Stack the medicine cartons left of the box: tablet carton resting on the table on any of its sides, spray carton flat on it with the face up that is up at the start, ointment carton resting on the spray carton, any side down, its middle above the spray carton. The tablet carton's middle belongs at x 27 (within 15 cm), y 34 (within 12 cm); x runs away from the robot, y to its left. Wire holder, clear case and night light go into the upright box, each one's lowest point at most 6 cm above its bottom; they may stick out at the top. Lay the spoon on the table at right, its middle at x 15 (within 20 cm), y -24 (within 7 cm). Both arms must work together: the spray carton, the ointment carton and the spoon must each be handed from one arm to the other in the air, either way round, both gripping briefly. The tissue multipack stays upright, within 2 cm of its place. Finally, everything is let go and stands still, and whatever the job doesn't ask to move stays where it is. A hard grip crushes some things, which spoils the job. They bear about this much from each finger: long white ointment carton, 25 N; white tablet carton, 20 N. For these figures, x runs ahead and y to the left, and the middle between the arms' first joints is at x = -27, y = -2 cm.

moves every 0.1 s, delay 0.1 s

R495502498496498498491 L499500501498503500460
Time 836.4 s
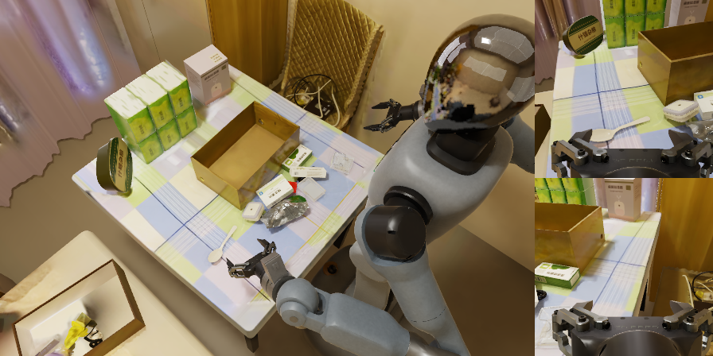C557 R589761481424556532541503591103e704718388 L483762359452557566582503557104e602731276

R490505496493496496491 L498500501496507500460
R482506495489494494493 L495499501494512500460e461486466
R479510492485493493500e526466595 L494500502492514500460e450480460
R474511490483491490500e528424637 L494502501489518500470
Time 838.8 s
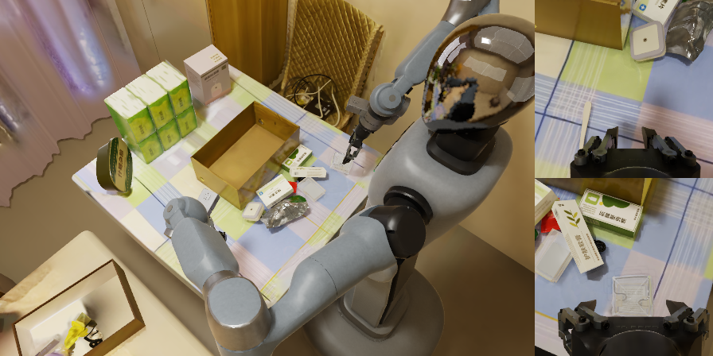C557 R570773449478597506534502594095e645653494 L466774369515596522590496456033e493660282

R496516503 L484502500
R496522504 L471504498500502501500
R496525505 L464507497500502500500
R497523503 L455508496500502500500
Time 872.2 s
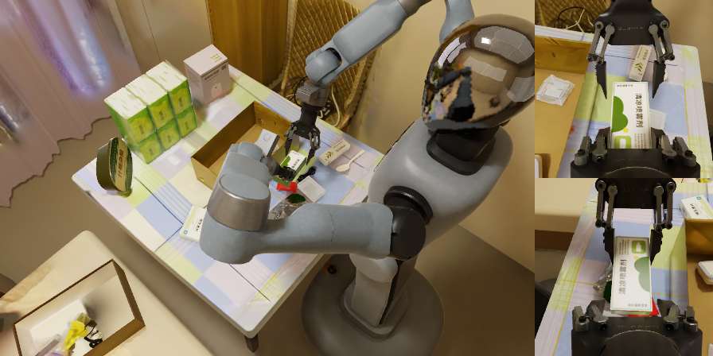C557 R525751426480585452416509553076e610631483 L519750417539581544583490446052e490631314

R503490505
R506480511
R516482525502502498479 L494500490
R527490534504504495479 L487500480
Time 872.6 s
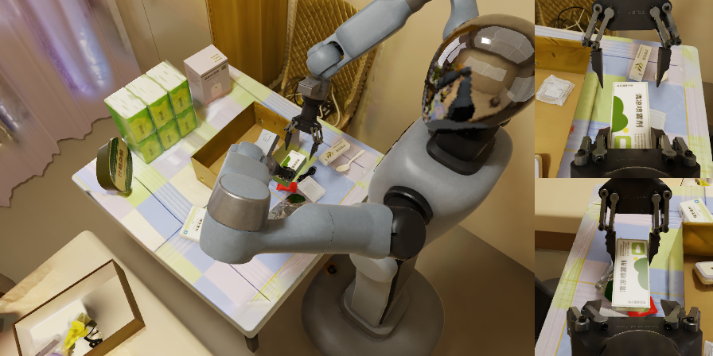C557 R527746429480585452416509553079e614629483 L519750417539581544583490445052e490632312

R538511538506507492485 L477502470
R543527538507509491500e526505507 L471503464502499501490
R549536537507509492500e530512510 L462505457503498501490e512523445
R548535535507509495500 L458506453503498500490e515529442
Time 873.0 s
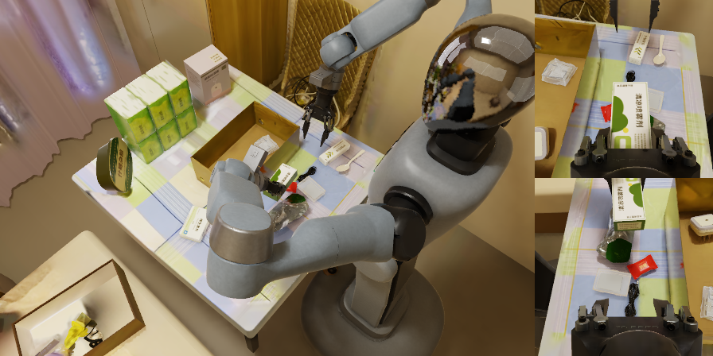C557 R541751445484591463423512562062e625628484 L510752403539581544583491445052e493635299

R549535533507509497500 L453509453503496500490
R548534532507508498500 L450510455502495501490
R543530527505507498500 L445515463502493502490
R537525524505507499500 L439518470502491503490e505527480
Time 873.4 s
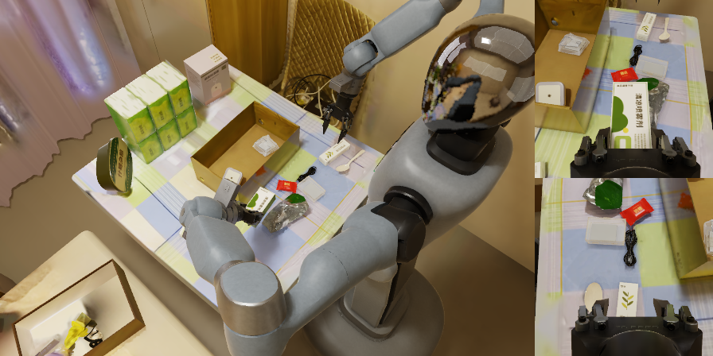C557 R559765460484595474431507572062e638632487 L492756384536579548585492448052e498646281

R527518518504505500500 L436523480501488503490e497529489
R521513510502503499500 L435525490501487503490
R510506504 L443524498501488503490
R503502500 L451524501500488503490
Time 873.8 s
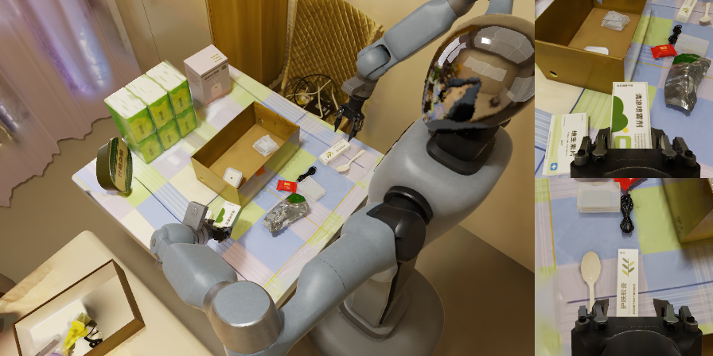C557 R569772467483597480436504576062e645635487 L468765378525580555592497462052e497654279

L466518502500491502490
L476513501499494502490
L487506501500497501490
L495501501
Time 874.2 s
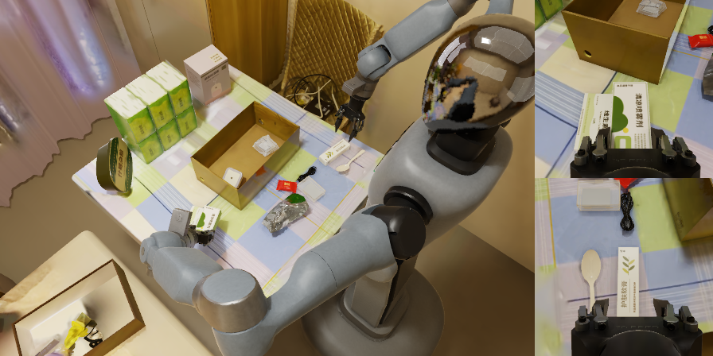C557 R569772467483597481436504577062e646635487 L455772378517581557596499473052e493655284

hold
hold
hold
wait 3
R499508498 L493501507500500500506
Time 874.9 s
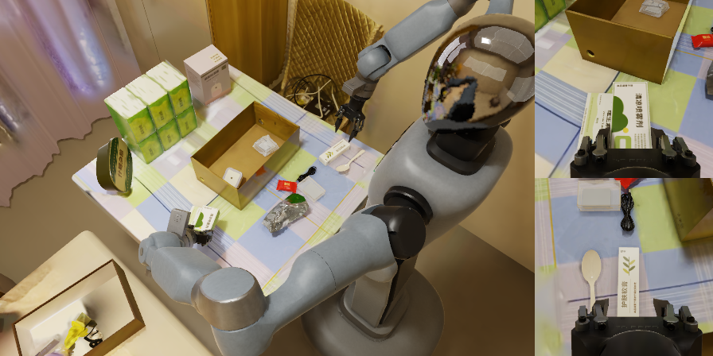C557 R570772467483597480436504576062e645635488 L454772379516580557596500473052e492655286

R498516496500501500500 L486503514
R497522495 L477507520
R496524496500501500500 L473512521501499500500
R496522496 L480518513
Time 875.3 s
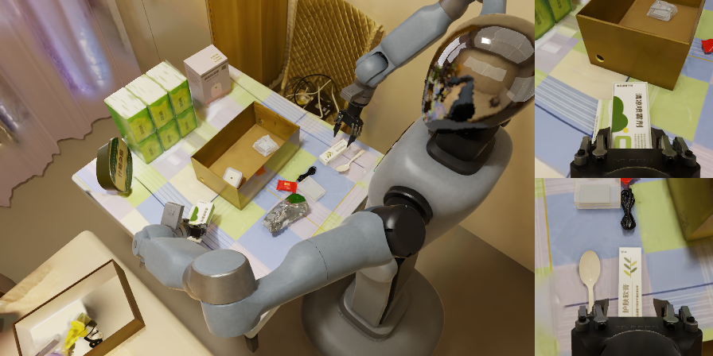C557 R568779465483597481436504577062e641639490 L448773386517580558596499473053e487655294

R497520496 L488523504
R496517498 L495520500
R497516498 L497515500
R498509500500501500495 L498508500500500500522
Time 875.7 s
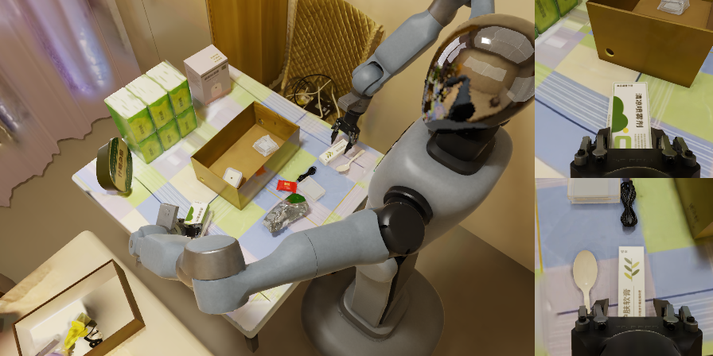C557 R567786464483597481437504577062e636643492 L444780388516579559597499474053e483658302

R499503501500501500495 L499503500500500500522
R498500502500500501491 L499499500500500501517
R499500502500500500491 L500499500500500500505
R500501502500500500491 L500489497
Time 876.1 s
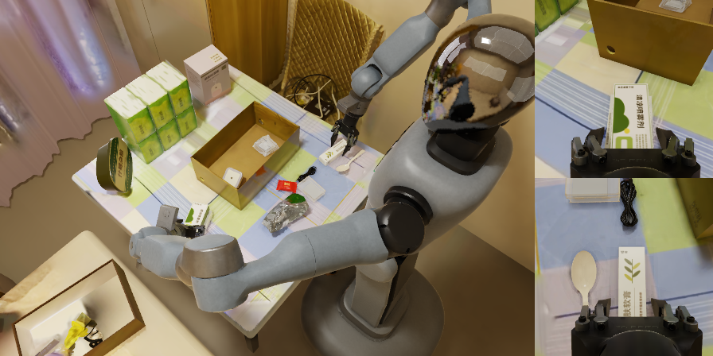C557 R567788463482596481437504578054e635644493 L444782388516579559597500474073e483659302

R500501502500500500491 L498480493
R500500501500500500491 L504468495499502501495
R500500500500500500491 L513462498499503501495e515489472
R500500500500500500491 L532462512500506501491e516490472
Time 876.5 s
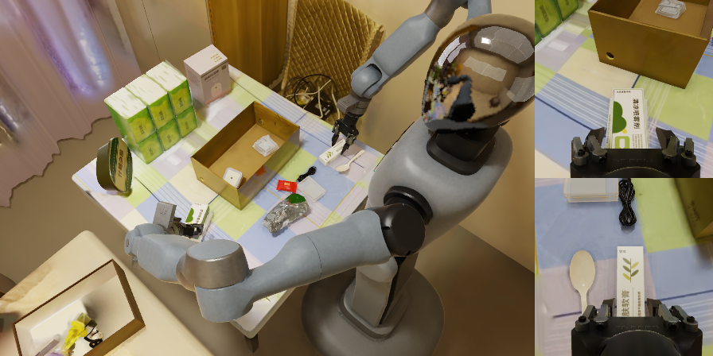C557 R567788464482597481437504578042e635644493 L445773386517580557596499473071e485655297

R500500500500500500491 L547466521500509501491
R500500500500500500491 L556467526499511501493
R500500500500500500491 L556468524499510501500
R500490500500500500495 L557470524499510501500
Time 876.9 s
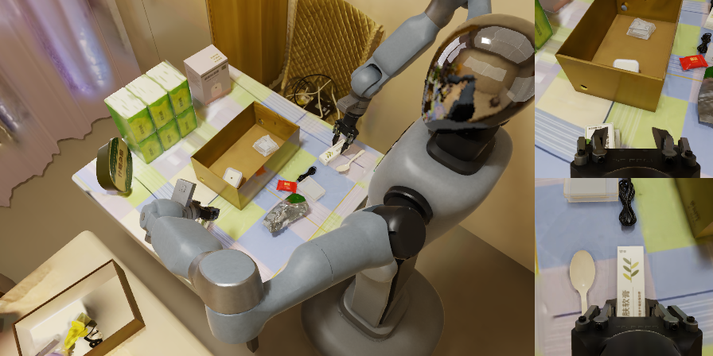C557 R567788464482597481437504578036e635644493 L462759393522581554593500462062e490650290

R500479500500500500495 L557471524499511501500
R493469494500499502495 L557473524498511501500e503491502
R487466487499499503506 L557473525499511502500e501491505
R474467475498497505500 L558476524499511502500
